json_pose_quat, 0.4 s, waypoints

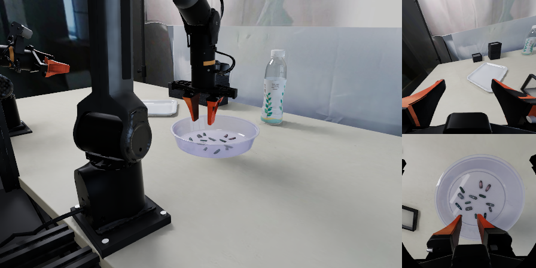R 310 -188 77, 6 6 -100, 29 -96 -4, 37. L 170 294 177, 98 3 -21, -1 -98 -17, 100. Camera -194 -637 289, 69 63 -36, 67 -74 0
{"right": {"position": [0.310, -0.188, 0.077], "rotation": [0.024, -0.988, -0.148, -0.032], "gripper": 0.037}, "left": {"position": [0.170, 0.294, 0.177], "rotation": [0.066, -0.775, 0.058, -0.625], "gripper": 0.100}}

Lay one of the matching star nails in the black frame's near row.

{"right": {"position": [0.336, -0.245, 0.038], "rotation": [0.002, -1.000, -0.005, -0.004], "gripper": 0.038}}
